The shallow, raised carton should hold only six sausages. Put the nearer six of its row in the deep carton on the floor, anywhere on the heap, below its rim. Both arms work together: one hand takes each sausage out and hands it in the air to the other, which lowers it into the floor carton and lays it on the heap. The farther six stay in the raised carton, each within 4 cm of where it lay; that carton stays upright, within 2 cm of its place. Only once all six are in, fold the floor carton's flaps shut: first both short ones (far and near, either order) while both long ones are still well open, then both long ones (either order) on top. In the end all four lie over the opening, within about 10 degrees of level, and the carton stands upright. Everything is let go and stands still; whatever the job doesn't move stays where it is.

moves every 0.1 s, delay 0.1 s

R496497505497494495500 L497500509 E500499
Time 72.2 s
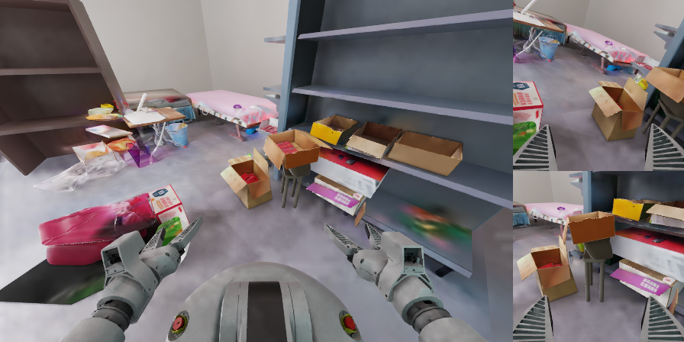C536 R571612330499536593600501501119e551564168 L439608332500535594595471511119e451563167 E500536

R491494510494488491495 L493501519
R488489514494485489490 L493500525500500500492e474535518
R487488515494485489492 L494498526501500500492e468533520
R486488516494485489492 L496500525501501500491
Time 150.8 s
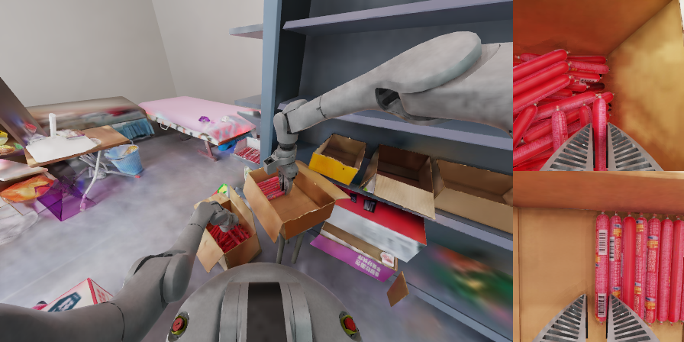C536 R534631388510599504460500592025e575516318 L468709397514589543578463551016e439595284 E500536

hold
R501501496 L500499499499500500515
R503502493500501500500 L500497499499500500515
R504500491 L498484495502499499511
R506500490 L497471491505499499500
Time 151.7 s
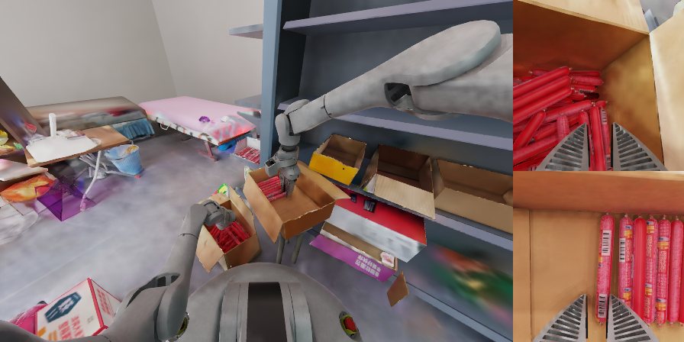C536 R535631385510599504461500592025e577514318 L464693396513584552576458549029e440603269 E500536

R500505502 L499480488503499499500
R501508500 L498471489505499499500
R502507501 L498478489504499499500
R501504502 L497479489504499499500
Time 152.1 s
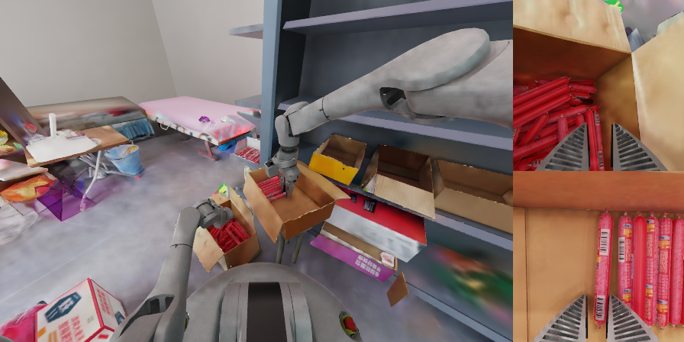C536 R536633385510599503462501592025e576515318 L462683393512581558575454548029e441606259 E500536

R501502502 L496472490506499499500
R501502501 L497478491504499500500
R501502501 L495479491505498500500
R502502502 L494471492508498499500
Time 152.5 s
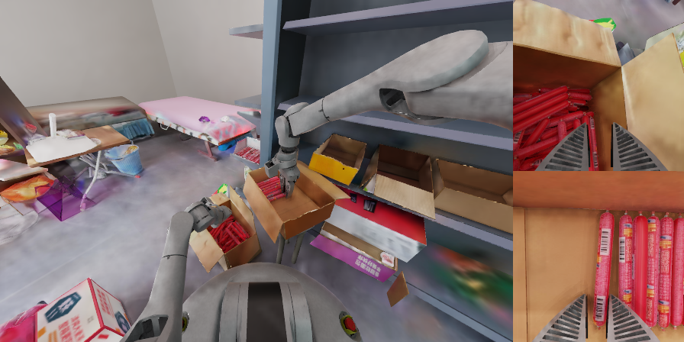C536 R535633385510599503462501592025e576515318 L459672391511576564574451546029e442608251 E500536

R502502502e497496500 L495477493506498498500
R501502502501500499484e497496500 L493477495507498499505
R501501502501500499484 L491470497509497499505
R501501502501500500492 L491478496507497499500
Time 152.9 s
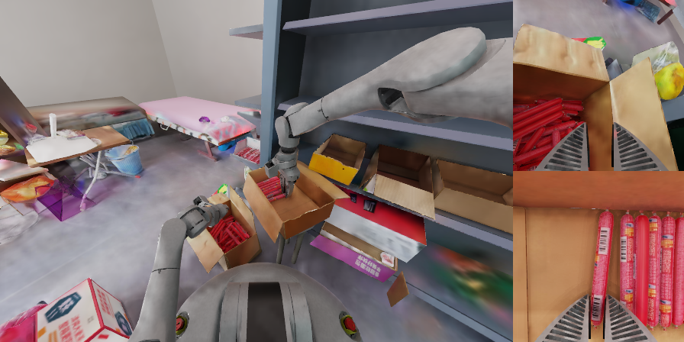C536 R536634385510599504462501592015e576514318 L457660390510568573572444542032e442609242 E500536

R501501501500500500494 L489479497508497500500
R502500501500500500495 L486472498510497500500
R502500501500500499495 L490480497507498500500
R504489502500500499504 L488480498508497500500
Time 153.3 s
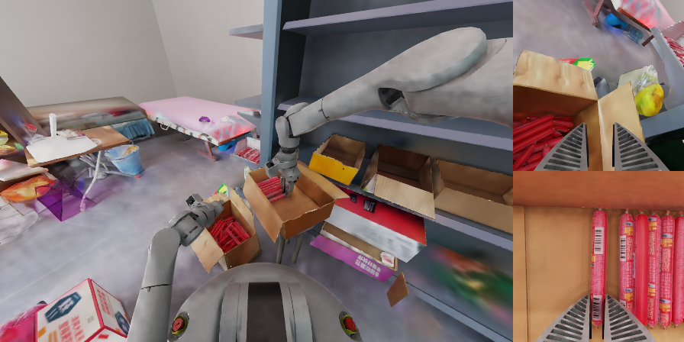C536 R536633385510599504462500592015e576514318 L453651390508560580570440538032e441609235 E500536

R506478503500500500490 L485472500511496499500
R505462506501504504504 L483467499513496499506
R503452504501508508500 L483468499513496500506
R500446504501511510500 L482468499513495500506
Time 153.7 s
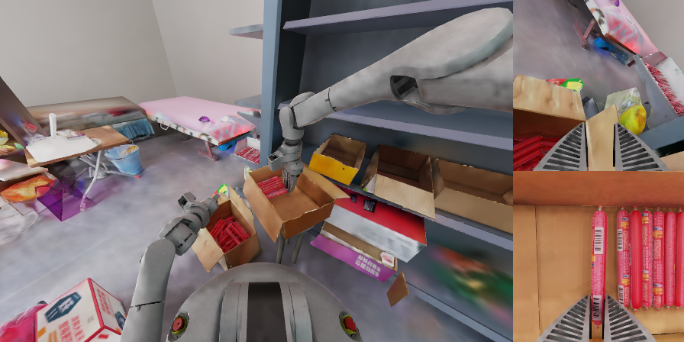C536 R537622386506600503466499594015e580508315 L447637390504543590568433530037e441608226 E500536

R501446504501512510500 L484467499513495499500
R500448503502511510500 L484467499513496499500
R500450503502510510500 L484467499513496499500
R500469502501506506500 L489482499507497499500
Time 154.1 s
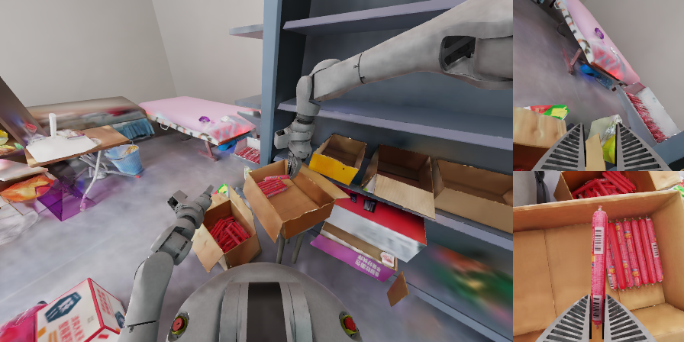C536 R537605386494600503479496598015e587501311 L442624390500528596566428521039e441607220 E500536

R501488502 L495496498
R499497500
R499498500
R499498501
R499498501
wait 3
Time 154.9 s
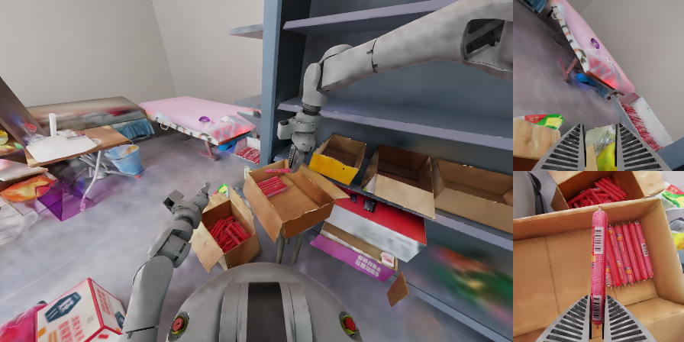C536 R537599386491599504483494598015e589499310 L439621390498524597565427519039e441606219 E500536

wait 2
R485500501500503503500 L500497501
R469500503500507506500 L501494501
R465502504500508507500 L502493501
R466503503500508507500 L503493502
R465503503500508507500 L503493502
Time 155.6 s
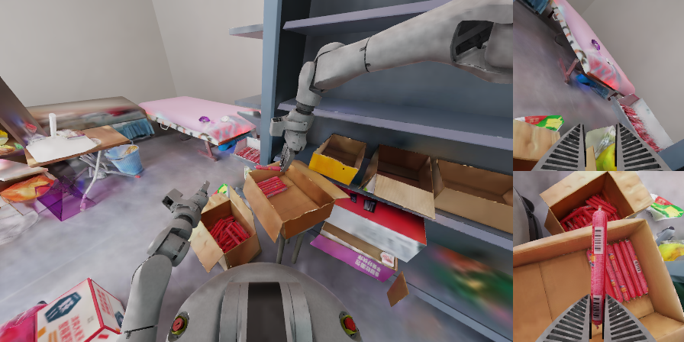C536 R524598387481598506494493600015e586500311 L439618390497524597565427520039e441606219 E500536

R465503503500507506500 L502493502
R466504504500507506500 L502493502501501501500e493500502
R465504504501508507500 L502493502e493500502
R466504503500508507500e493516507 L502493502
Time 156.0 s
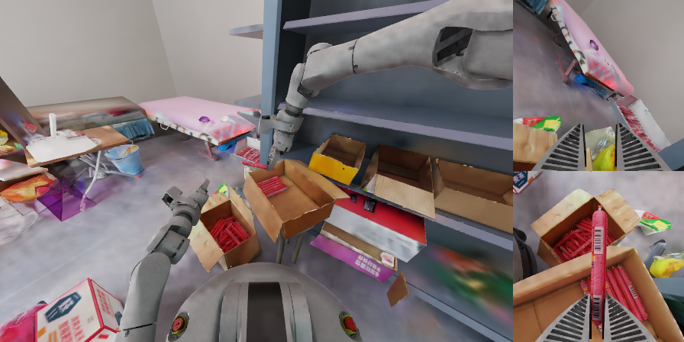C536 R509597389472595509506492599015e582504314 L439616390498524597566427519039e441607220 E500536

R466508501500507506500e491519509 L502492502
R468513503499508506500 L503491502
R468513502499508506500 L503492502
R467515503500507506500 L503493502
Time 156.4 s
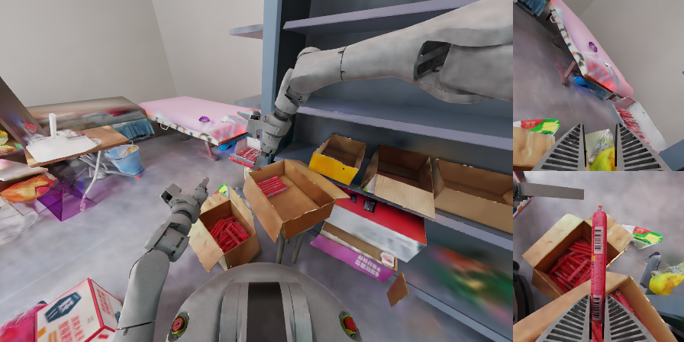C536 R495599390463592513518493598015e579509316 L439613391497523597566427519039e440607220 E500536

R467519504500506505500 L502493502
R469520503500506505500 L502493501
R469522503500506505500e486528507 L502493501
R470525503499505505500e485531506 L503493502
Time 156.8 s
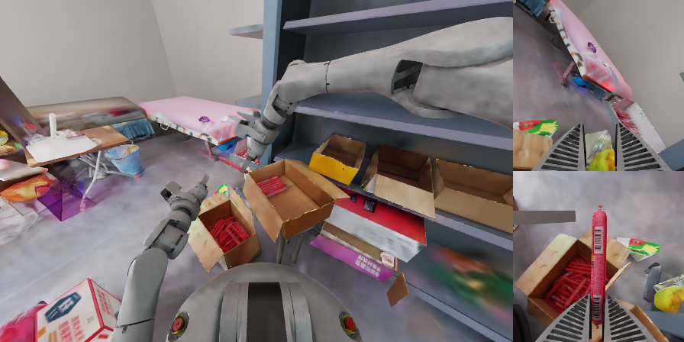C536 R481603393457589518527494596015e574517318 L440610391497523597566427519039e440607221 E500536

R473529502499505504500 L503493502
R471527503499505504500 L503492502
R469526502499505505500 L502492502
R468525503500505505500 L502493502
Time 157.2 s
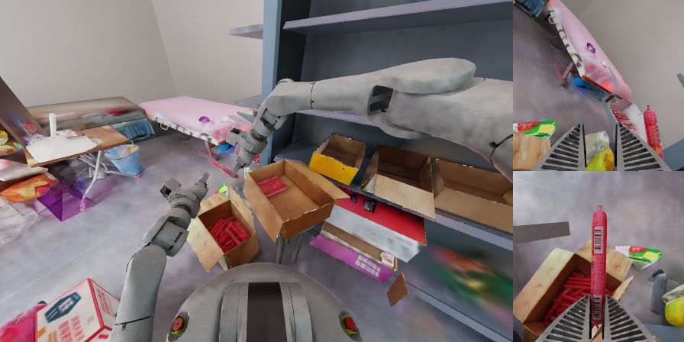C536 R470613395453586520535497594015e568527320 L440608392498523597566427519039e440607223 E500536

R468525503500505505500 L502497507
R467524503500505505490 L502501512
R468524502500505505490 L502504514
R479515500500502503504e486522497 L501506522
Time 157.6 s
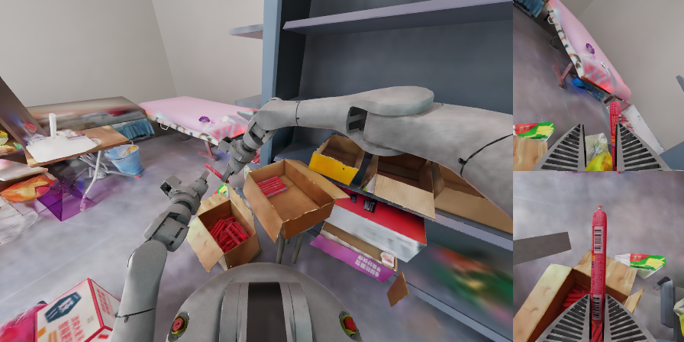C536 R458621397449583524542499591015e562535320 L440607395498523597566427519039e440608227 E500536

R491508499e494513498 L501507531
R500507498 L501503528501501501491
R501505499 L500499520501500501491
R501504499 L500499512501500501474
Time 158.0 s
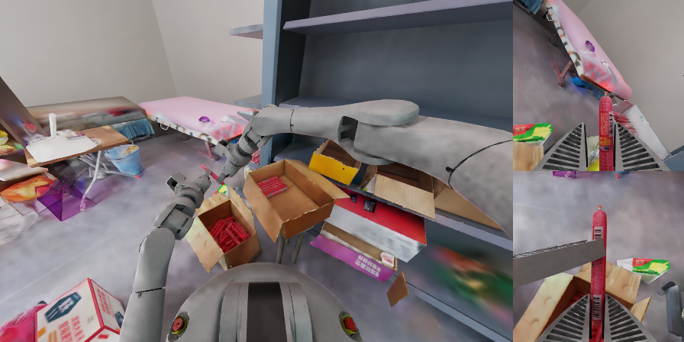C536 R456622396448582524542500591015e559539319 L440610403498524597566427519032e439609234 E500536

R501504499 L500500507500500500480
R501503500500500499490 L498501503500500500492
R500502499 L498501502500500501494
R501501498500500500516 L498501501500500501494
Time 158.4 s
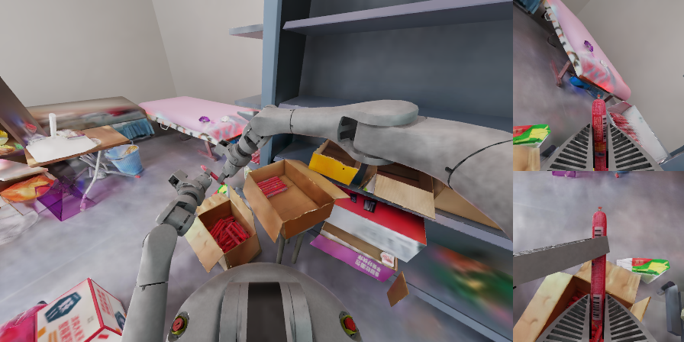C536 R456622397448582525542500591015e559539319 L440610406499523597566427518016e439609236 E500536

R502500497500500500516 L498501501500499501494
R510488494499500500513 L499512492498500501490
R516475492 L502524483495501501504
R521467493 L504530477494502501500
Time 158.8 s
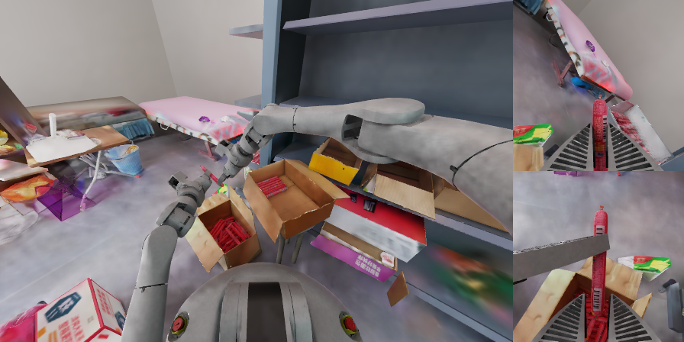C536 R458620394448582524542500591028e562537320 L440612404498525597566428520015e439609235 E500536

R515477497 L504522484496501500500
R520482498501497497500 L506524489493502500500
R527482494501494495500 L508528491490503501500
R533480495501494494500 L509531491488504502500
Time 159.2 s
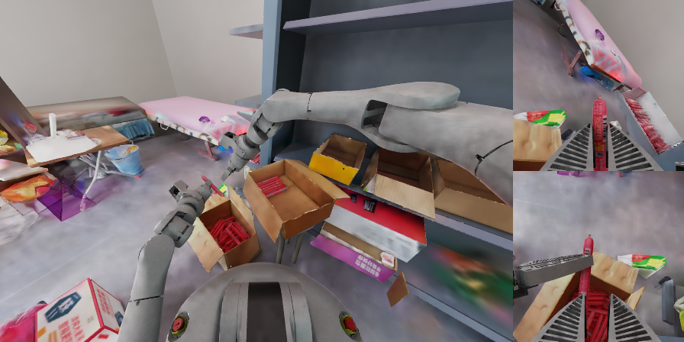C536 R465611391449583522539500592028e569531320 L441623398500534594567430525015e439608231 E500536

R522486498501496496500e510490499 L506518495492503501500
R524491499500494494500e506491499 L506521495491503501500
R530496495499491492500 L508530492488503501500
R533495499500492491500 L509531492488504501500
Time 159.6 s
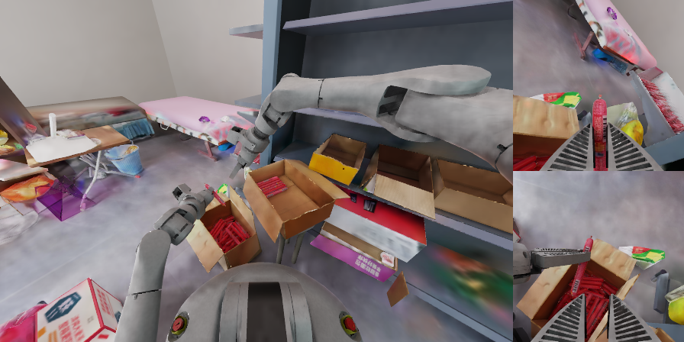C536 R478608388456588516529497596028e574525319 L444636394502549587569436534015e438608234 E500536

R531492501501491492500 L509531493488504501500
R531492499501490491500 L509534492487504502500
R529492500501491492500 L509531493488504502500
R527492500501491492500 L509531494488504501500
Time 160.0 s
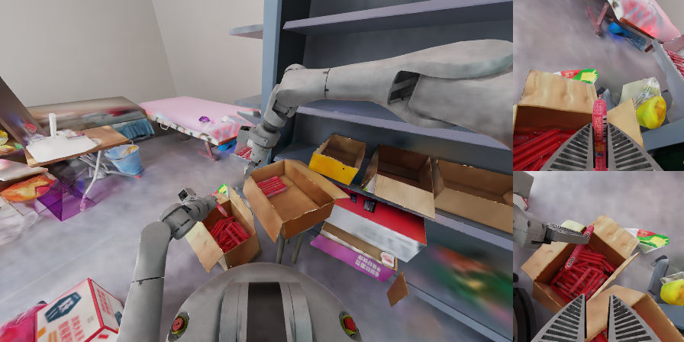C536 R491606387466593511516494599028e576518318 L447649391505564577572444541015e438608240 E500536

R528493499501490492500 L510533495488504501500
R529492499501490492500 L511535495488504501500e511500523
R517494500501494495500e505496499 L508521498493502500500e512500515
R517496500501494495500e504499499 L509521499493502500500
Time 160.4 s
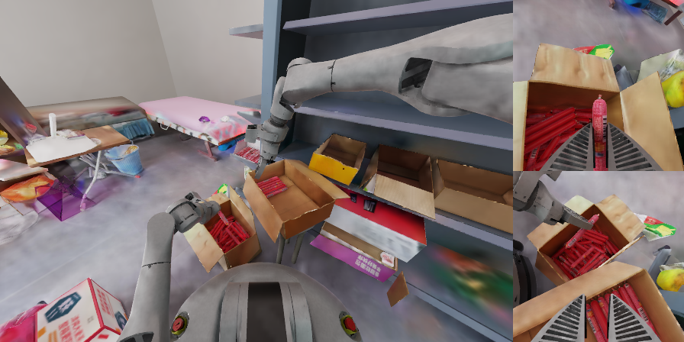C536 R502604387475596509504492600028e578513317 L450661389507574567574451546015e439608248 E500536

R524500496499492493500 L509531499492502501500
R529500497499490492500 L510536499490503501500
R517497500501493495500 L507523500494502501500
R516502502501494495496 L506522503495502501500
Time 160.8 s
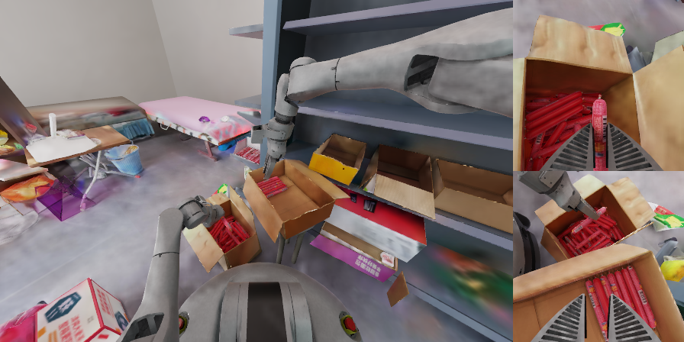C536 R511605386483598505494493600028e579512317 L453672388508581559576456549015e441607253 E500536

R521509502500492493500 L508531503494502501500
R524512502500490492500 L509535505493502501500
R514507502500493494500 L505522505496501501500e505496517
R512513504500493494500 L505521507497501501500e505496517
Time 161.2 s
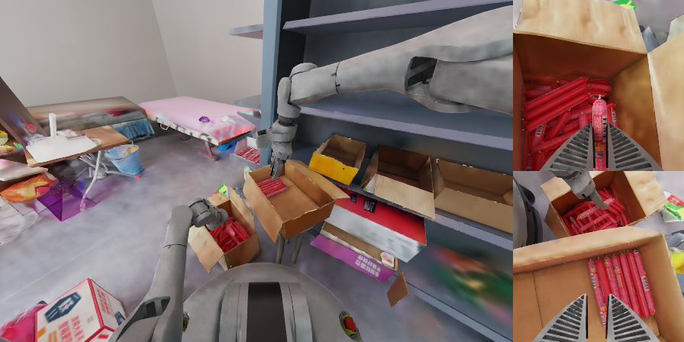C536 R520608386492600504482495598025e579512317 L455685389508586551577462551015e440606261 E500536

R516523506500491493500 L512529507495502500500
R517529505499491492500 L512532507495502500500
R511521503499494495500e491503502 L505521508497501500500
R507518502500494496500e492501502 L503517506497500501500
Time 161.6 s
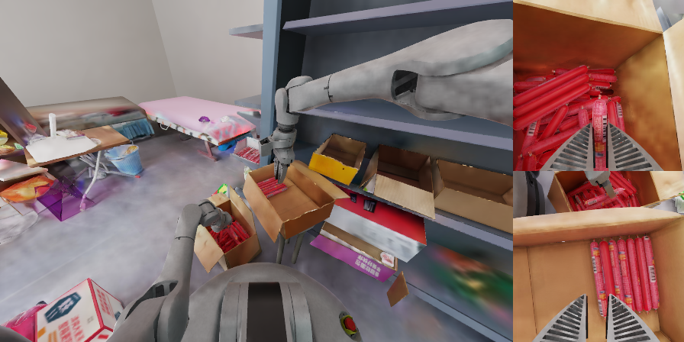C536 R527617388502600503472498596025e577515318 L459697390510589545578465551015e441603268 E500536

R505514506501494496500 L503517506498500501500
R506515506500495496500 L504515506498501500500
R506515503499496497500 L502513505
R505512501500496497500 L501509505499501501500
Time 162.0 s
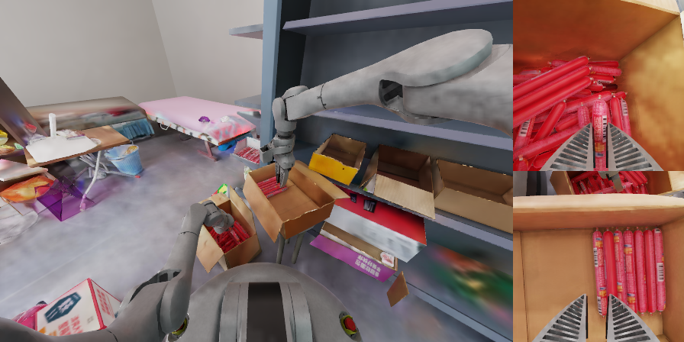C536 R529622390506600504467498594025e574516318 L461703391510590542579467552015e440601273 E500536

R504510501500497498500e495499501 L501508504
R502508501500498498500 L500506504499500501500
R499504503 L500505503
R500504502500498499500 L500504503
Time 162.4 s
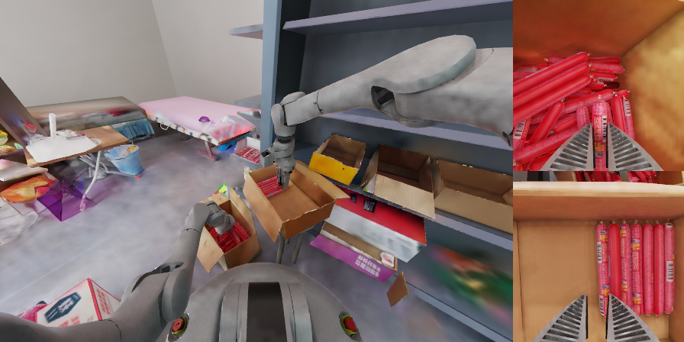C536 R530625391509600504464500593025e572517319 L462706392509591540579469553015e440599277 E500536

R502506502 L501504503500501500500
R502506501500497499500 L501505503
R503505500e496497500 L499504503499500501500
R501503500e496496500 L498502502
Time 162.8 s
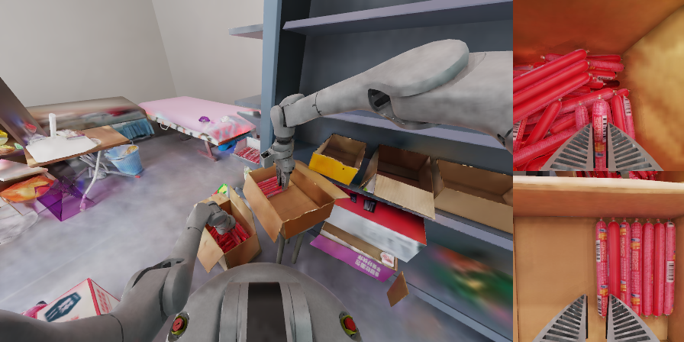C536 R532627391510599504463500593025e572518319 L463708392510591540579469552015e440598279 E500536

R497499501 L498500502
R498499502
R498500501
hold
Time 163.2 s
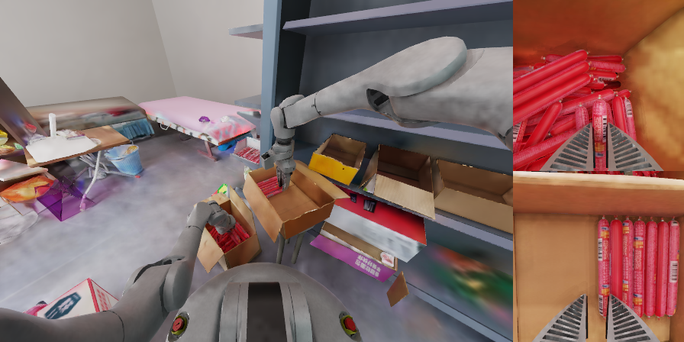C536 R532627391510599504462500592025e571517319 L462708392509592539579469553015e440597280 E500536

hold
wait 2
R501502501
R501504502500499499500
R501506501
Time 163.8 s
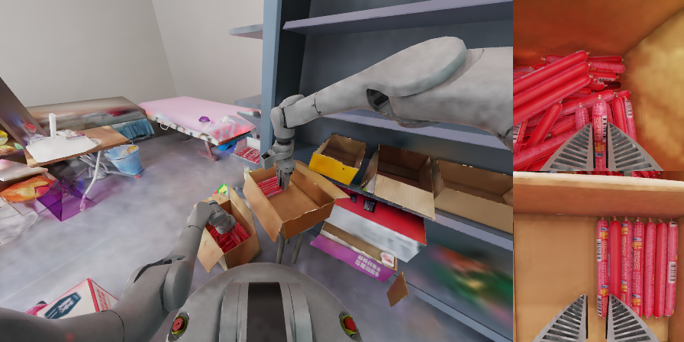C536 R531628392510599504461500592025e571517319 L462708392509592539579470553015e440597280 E500536

R502507500
R503506500
R502506500
R502506500
